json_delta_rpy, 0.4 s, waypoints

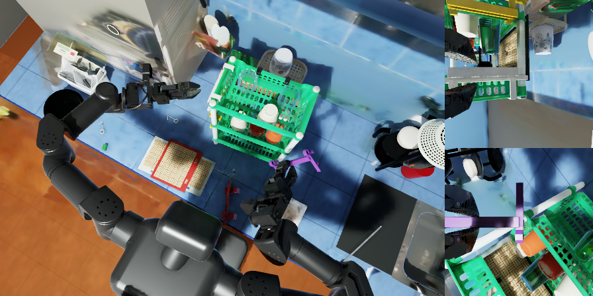R 437 -194 410, 86 -6 -50, 32 83 45, 18. L 541 237 416, 57 -82 1, -2 0 100, 33. Camera 124 -81 1435, 24 12 -96, 46 -89 0

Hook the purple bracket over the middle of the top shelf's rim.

{"right": {"position": {"x": -10.0, "y": 82.3, "z": 35.9}, "rotation": {"roll": 24.4, "pitch": -10.7, "yaw": -4.1}, "grip": 0.00}, "left": {"position": {"x": 0.1, "y": 0.1, "z": 0.1}, "rotation": {"roll": 0.1, "pitch": 0.0, "yaw": 0.1}}}
